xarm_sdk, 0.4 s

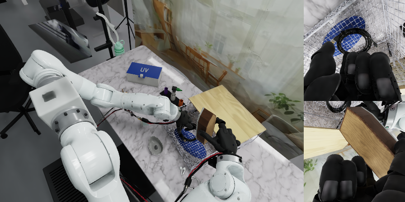R 424 -326 347, 0 96 -27, -100 1 0, 52, tips -10 -102 198, 13 -163 197, 11 -119 114, 15 -111 103, 21 -115 96. L 440 -198 117, -24 -18 -95, 96 -18 -20, 32, tips -30 135 201, -23 167 201, -11 118 119, -7 114 105, 2 117 92. Camera 42 -428 964, 37 47 -80, 79 -61 0
right.set_servo_cartesian([424.3, -325.7, 346.9, 179.7, 74.5, -90.6])
right.set_gripper_position(476)
right.move_thumb(-10.3, -101.6, 197.8)
right.move_index(12.7, -162.7, 197.4)
right.move_middle(10.6, -119.1, 113.5)
right.move_ring(14.8, -110.9, 102.9)
right.move_little(20.8, -114.7, 96.1)
left.set_servo_cartesian([440.2, -198.3, 117.2, -168.0, 12.7, 81.9])
left.set_gripper_position(302)
left.move_thumb(-30.4, 135.3, 200.8)
left.move_index(-22.9, 166.6, 201.1)
left.move_middle(-11.2, 118.0, 118.9)
left.move_ring(-7.2, 114.4, 105.2)
left.move_little(1.9, 117.2, 92.1)

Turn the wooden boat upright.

right.set_servo_cartesian([424.4, -325.7, 346.9, 180.1, 74.5, -90.2])
right.set_gripper_position(58)
right.move_thumb(-10.8, -101.3, 197.9)
right.move_index(12.4, -163.1, 197.6)
right.move_ring(14.7, -111.0, 102.8)
left.set_servo_cartesian([435.9, -171.6, 156.0, -168.9, 20.2, 83.4])
left.set_gripper_position(338)
left.move_thumb(-29.6, 135.9, 200.6)
left.move_index(-22.3, 165.7, 200.9)
left.move_little(1.9, 117.3, 92.0)
